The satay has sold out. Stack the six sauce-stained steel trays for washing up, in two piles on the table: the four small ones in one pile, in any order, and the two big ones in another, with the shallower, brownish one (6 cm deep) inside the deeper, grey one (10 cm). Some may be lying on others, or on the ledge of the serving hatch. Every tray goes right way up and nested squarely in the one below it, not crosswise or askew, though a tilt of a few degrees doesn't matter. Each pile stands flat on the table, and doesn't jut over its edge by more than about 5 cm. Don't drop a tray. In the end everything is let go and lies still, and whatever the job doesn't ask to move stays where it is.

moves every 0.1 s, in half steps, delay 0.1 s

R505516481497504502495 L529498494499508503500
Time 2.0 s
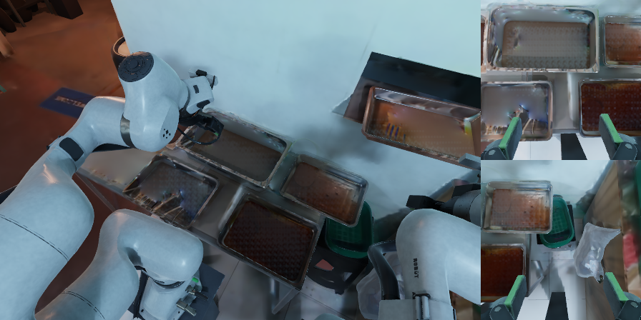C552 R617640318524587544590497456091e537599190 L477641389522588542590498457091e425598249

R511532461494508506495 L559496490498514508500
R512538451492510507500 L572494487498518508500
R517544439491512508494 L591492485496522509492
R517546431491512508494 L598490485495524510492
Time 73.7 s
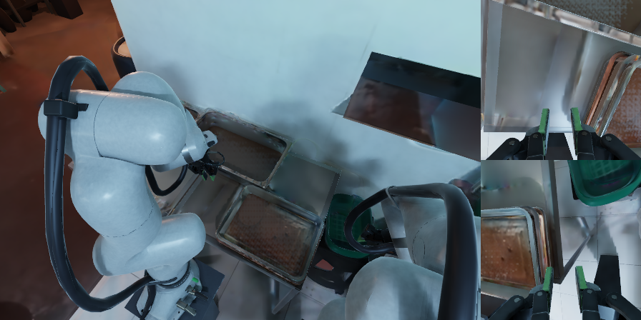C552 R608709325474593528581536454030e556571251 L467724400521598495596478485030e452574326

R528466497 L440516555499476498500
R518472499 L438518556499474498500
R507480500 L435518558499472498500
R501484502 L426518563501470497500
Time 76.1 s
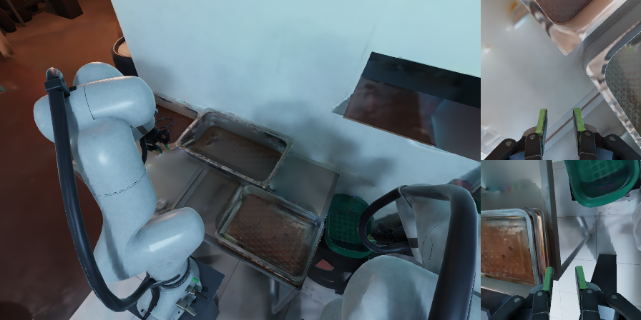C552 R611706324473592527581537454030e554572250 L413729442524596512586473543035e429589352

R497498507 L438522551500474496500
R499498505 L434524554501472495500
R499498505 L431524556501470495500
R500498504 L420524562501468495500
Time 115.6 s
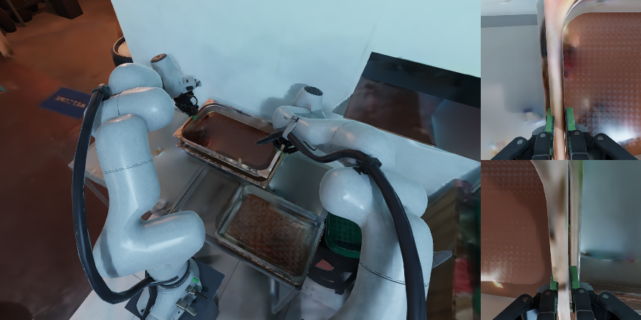C552 R546725429478597498586519452017e573619319 L444723487524597506585482451017e432612373

R504500502510502494490 L504502502509500495490
R508502505519502489490 L508502505517500490490
R508512505521502488490 L508512505521500488490
R507516496519502489490 L509522499521502488490
R507520489511502491490 L510528494514502489490
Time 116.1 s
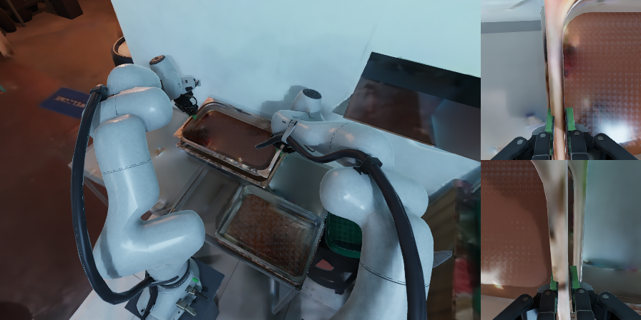C552 R546727432480598505586520454017e573619319 L444724489526596512585483451017e431612373

R508520486507502491490 L510530494511502491490
R508512486501502495490 L513522495506504494490
R506504487500502496490 L511512496505504497490
R501500483 L505504490505502497490
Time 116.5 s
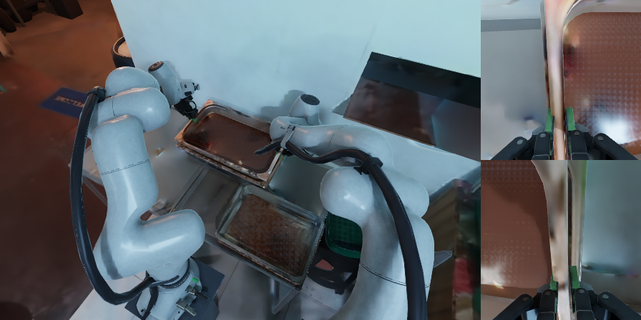C552 R546730431481598506587520454017e573619318 L444728487527596512585482451017e430613373

R496498474 L500502484505502497490
R496500474499502498490 L500502484503502498490
R496500477497502499490 L501502486502502499490
R499502482494502501490 L502504492499504503490
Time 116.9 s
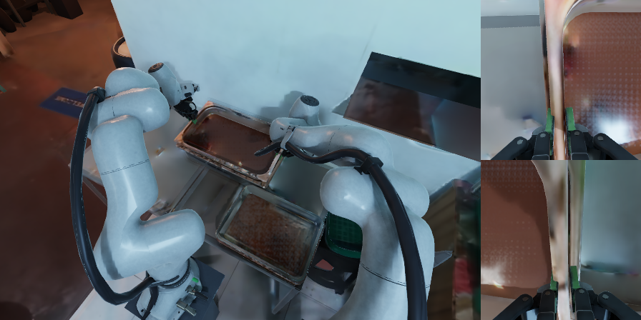C552 R546731430481598505587519454017e573618318 L443729486527596511585482451017e430613373

R500506484490502503490 L503508493496504505490
R499512487487502505490 L504514495492504507490
R501516495485502507490 L504518500491502508490
R501526502490502506490 L503526505492502507490
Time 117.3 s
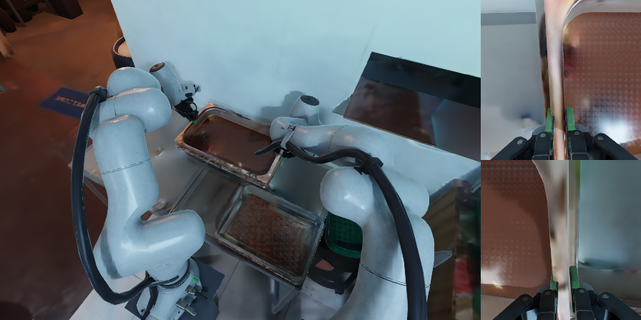C552 R546732428480598500586518453017e573620319 L444730486525596508585481451017e431614374

R499532505492502507490 L501532509496502505490
R497528507496502505490 L498528508
R496526505 L498528508
R495522503 L497524507
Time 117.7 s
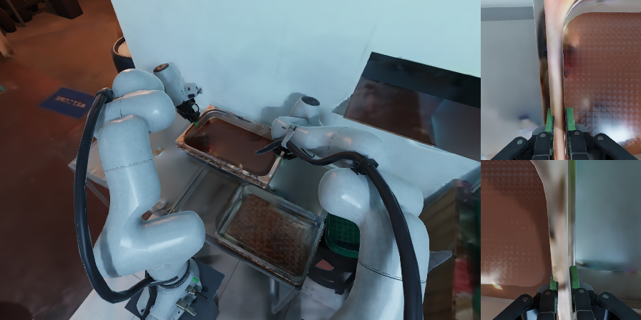C552 R547736429479598499586518452017e573623320 L445734486525597506585481451017e432617375

R495520503 L497522507
R494520501 L496522505
R496522500 L498524504
R496524500 L498526504
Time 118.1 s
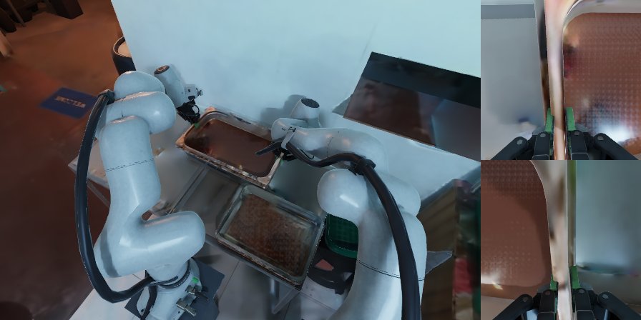C552 R547738429479598498586518452017e573625321 L445736486525597506585481451017e432619376

R497522502 L498524504
R497516502 L498518504
R497514502 L498514504
R497514502 L498512504
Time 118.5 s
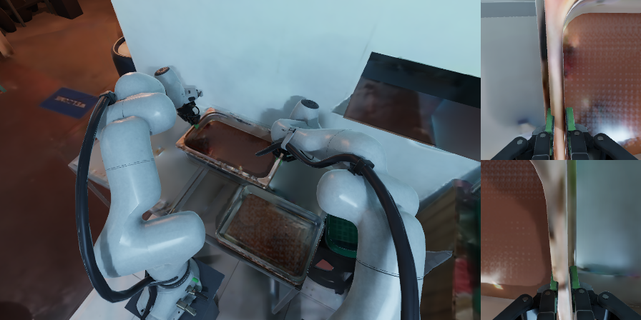C552 R547739429479598498586518452017e573626321 L445738486525597505585481452017e432620377

R497514502 L498512504
R497514502 L498512504
R497514502 L498512504
R497514502 L498512504
R497514502 L498510504
R497514502 L498508504
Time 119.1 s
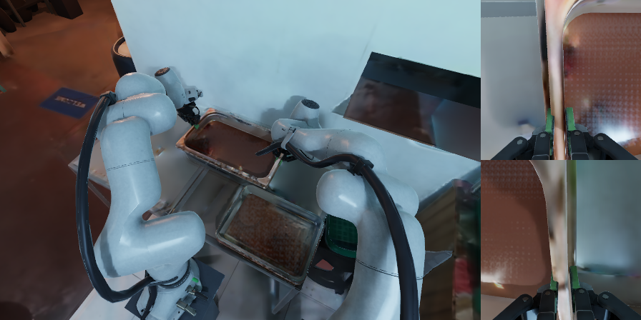C552 R547739429478598498586518452017e573626322 L445738486524597506585481451017e432620377

R497514502 L498508504
R498514501 L499508503
R498514501 L498506501
R497514499 L498506501
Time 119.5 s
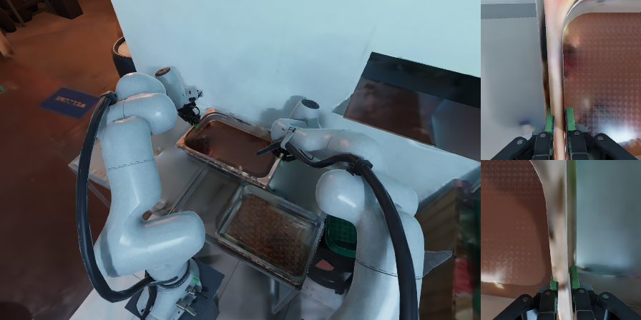C552 R546739429478598498585518451017e573626322 L445738487524597506585482451017e432620377

R497514499 L498506501
R497514499 L497506499
R497514499 L499506498
R499514498 L499506498
R499514498 L499506498
R499514498500498500517 L499506498500500500517
R499514498500498500517 L499506498500500500517
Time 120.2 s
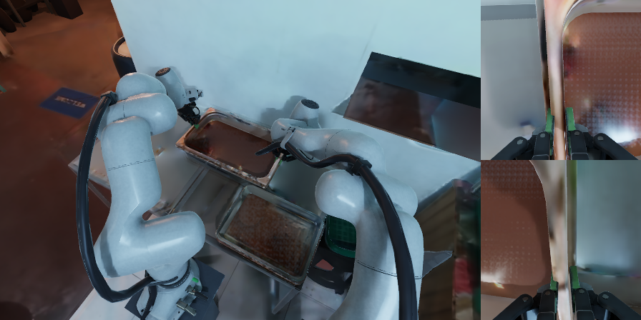C552 R546739429478598498585518451017e572627322 L445738487524597507585483451017e432620377

R499514498500498500517 L499506498500500500517
R504514495500500500510 L500508493497500499510
R511514491 L502504492
R513514490 L505496492
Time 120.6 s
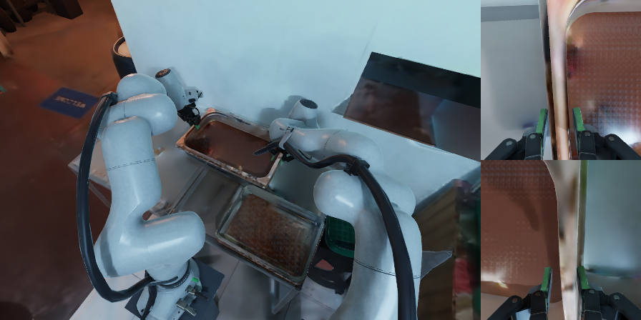C552 R545739430477597499586519452034e572627322 L444740487523597507585483450034e432621377

R513514490 L504488495
R513514490 L502488496
R513514490 L504488495
R513514490 L504488495
R513514490 L505490492
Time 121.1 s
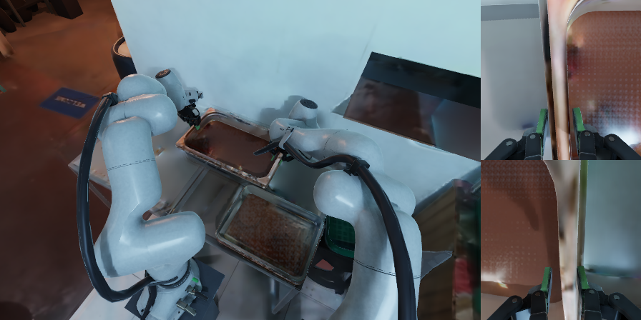C552 R545739430477597499586519452034e572627322 L444740487523597507585483450034e432621378

R513514490 L503492493
R518486491 L495468491
R525460492 L489442490
R533420492 L479408489
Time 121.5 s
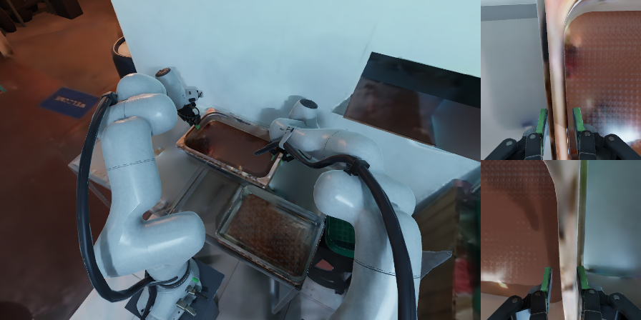C552 R545739430477597499585520452034e572626321 L444736487523597506585483449034e432618376

R540382492 L473382486
R542344489 L467368480
R533364480 L476404479
R531358474495498499500 L478406476
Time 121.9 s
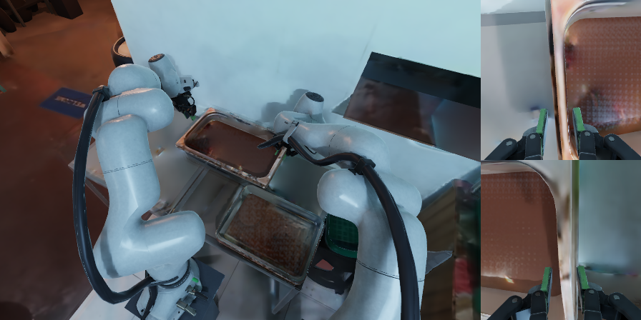C552 R550727433477597501585521452034e573622320 L439719488522597506585484449034e432612373

R529356471493498500500 L480406475
R534346470493498500500 L478392476
R535352472493498500500 L479396477500496496500
R532364472495500499500 L481406481501496495500
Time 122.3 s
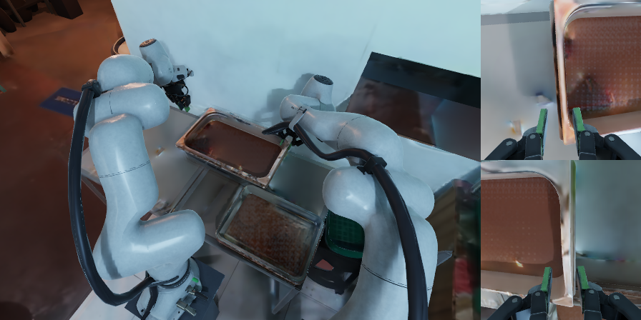C552 R553710433477597501585520452034e574616317 L435704485521598506585484450034e431605368

R522404470 L493442485500496493500
R515438470493500500500 L501474490500498493500
R509462469493500500500 L508498493500498493500
R509470472493500500500 L510510497500498493500
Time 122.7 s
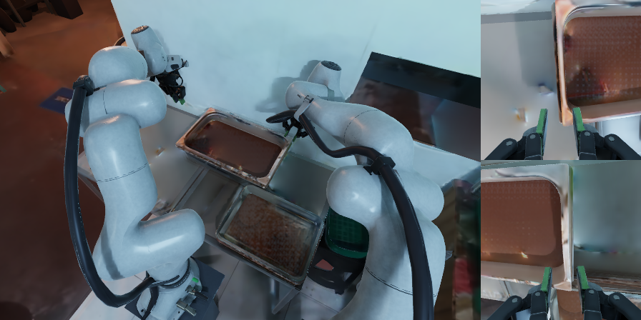C552 R555702433478597501586520452034e574612315 L433695484521598506585485450034e431601365

R507470473 L510510497500498493500
R508470474 L508510498500498493500
R507470477 L504508500501498495500
R506474483 L501506502
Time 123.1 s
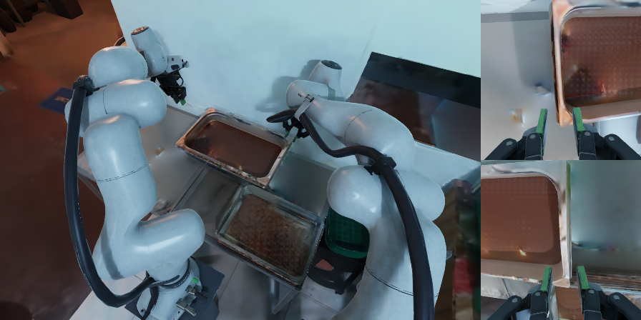C552 R556699431478597498586519452034e574611314 L434696483523597505585482451034e431600364

R503484486 L500502504
R501496490 L500502504
R498506492 L500500507
R498508497 L500502507
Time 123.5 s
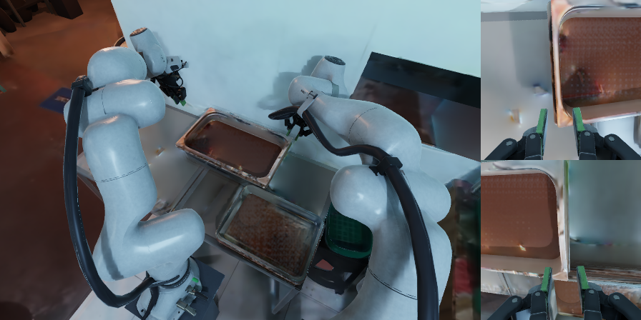C552 R556697429478597497586518452034e575610313 L434696483524597505585482451034e431600364

R498506501 L499500505
R500502504
R501500506
R501500506
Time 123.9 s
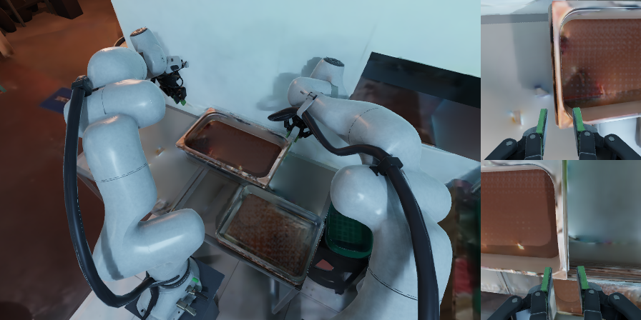C552 R556698429478597497586518452034e575609313 L434696484524597506585482451034e431600364

R501500506
R501500506
R502500503
hold
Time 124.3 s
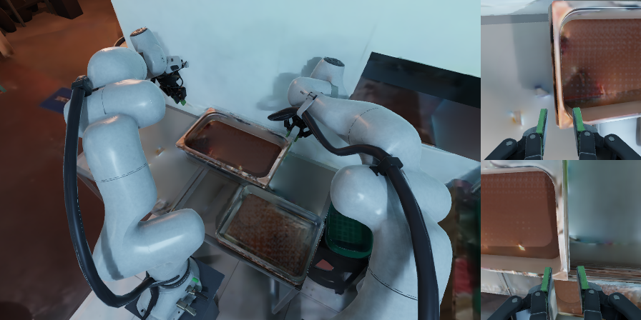C552 R556698430478597498585519451034e575609313 L434696484524597506585482451034e431600364

hold
hold
hold
hold
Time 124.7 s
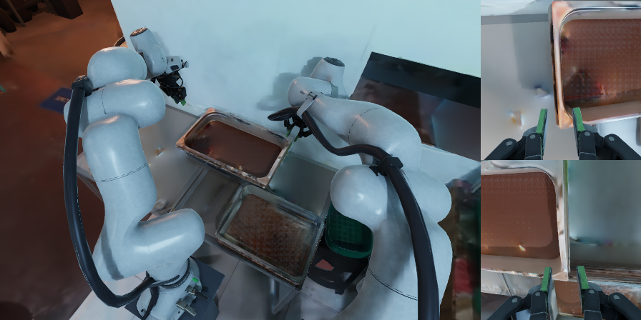C552 R556698430478597498585519451034e575609313 L434696484524597506585482451034e431600364

hold
hold
hold
hold
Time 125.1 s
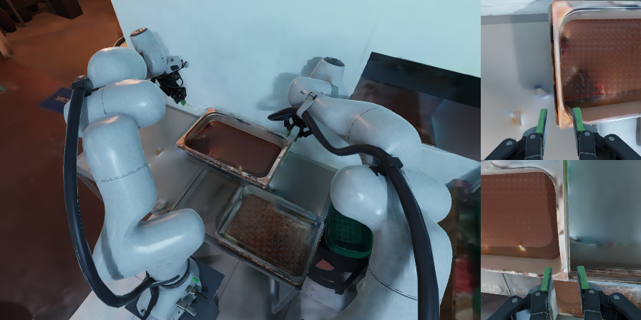C552 R556698430478597498585519451034e575609313 L434696484524597506585482451034e431600364

hold
hold
hold
hold
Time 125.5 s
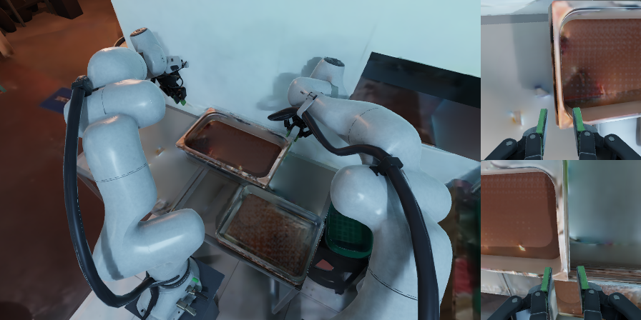C552 R556698430478597498585519451034e575609313 L434696484524597506585482451034e431600364

done
